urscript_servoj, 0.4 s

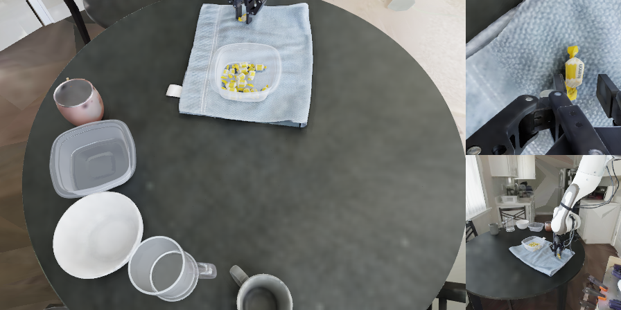R joints 1 19 -8 -145 13 163 20, 452 -69 28, 0 0 -100, 61 79 0, 33. Camera 1219 -107 655, -45 0 -89, 1 100 0
servoj([0.0243, 0.3339, -0.1417, -2.5237, 0.2268, 2.8513, 0.3440])
rq_move(159)

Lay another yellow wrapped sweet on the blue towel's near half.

servoj([0.0575, 0.1805, -0.1912, -2.5211, 0.1159, 2.7007, 0.3440])
rq_move(161)
